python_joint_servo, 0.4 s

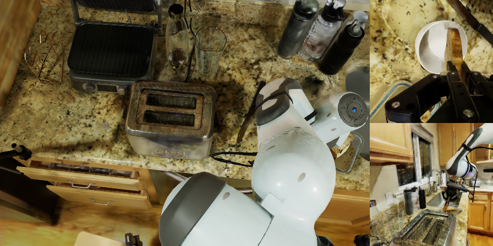R joints -40 13 17 -127 24 152 19, 565 -206 147, 30 16 -94, 84 42 34, 10. Camera 93 -14 1056, 40 11 -91, 26 -97 0
arm.servo_j([-0.701, 0.231, 0.293, -2.214, 0.421, 2.653, 0.330])
arm.gripper.move(0.010)

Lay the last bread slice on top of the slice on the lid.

arm.servo_j([-0.689, 0.233, 0.282, -2.205, 0.341, 2.654, 0.339])
arm.gripper.move(0.000)
